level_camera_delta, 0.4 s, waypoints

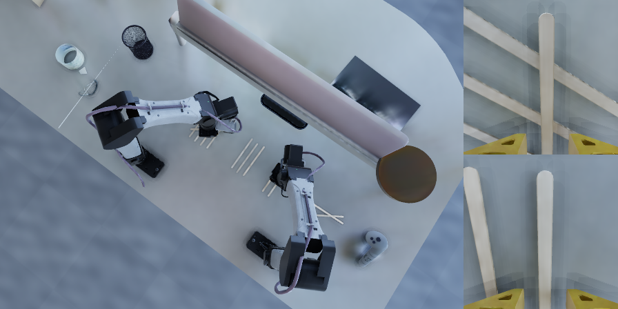R 179 948 17, 0 100 -1, 81 0 -59, 20. L -88 942 211, -2 100 -1, -1 -1 -100, 21. Camera 964, -1 99 12, 100 1 0

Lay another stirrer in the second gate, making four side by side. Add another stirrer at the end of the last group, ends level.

R508482505504501500501 L504484506502500496502
